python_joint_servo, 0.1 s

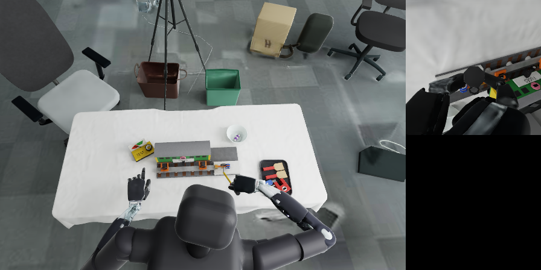R joints -39 -76 45 -117 57 -32 3, 279 -151 131, 30 40 -87, -12 92 38, 19, tips 17 20 127, 21 70 146, 6 39 86, -11 34 83, -29 33 81. L joints 15 28 -16 -129 -79 33 -3, 296 264 161, 83 13 -55, 52 20 83, 56, tips -35 -3 127, -37 80 145, -11 34 85, 6 36 82, 22 39 80. Camera -10 -12 1197, 46 2 -89, 7 -100 2
right.servo_j([-0.686, -1.319, 0.793, -2.034, 0.998, -0.560, 0.054])
right.gripper.move(0.019)
right.move_thumb(0.017, 0.020, 0.127)
right.move_index(0.021, 0.070, 0.146)
right.move_middle(0.006, 0.039, 0.086)
right.move_ring(-0.011, 0.034, 0.083)
right.move_little(-0.029, 0.033, 0.081)
left.servo_j([0.265, 0.495, -0.277, -2.260, -1.383, 0.573, -0.045])
left.gripper.move(0.056)
left.move_thumb(-0.035, -0.003, 0.127)
left.move_index(-0.037, 0.080, 0.145)
left.move_middle(-0.011, 0.034, 0.085)
left.move_ring(0.006, 0.036, 0.082)
left.move_little(0.022, 0.039, 0.080)

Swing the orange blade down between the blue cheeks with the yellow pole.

right.servo_j([-0.665, -1.339, 0.795, -2.059, 1.008, -0.545, 0.041])
right.gripper.move(0.000)
right.move_thumb(0.017, 0.019, 0.127)
left.gripper.move(0.060)
left.move_index(-0.036, 0.080, 0.145)
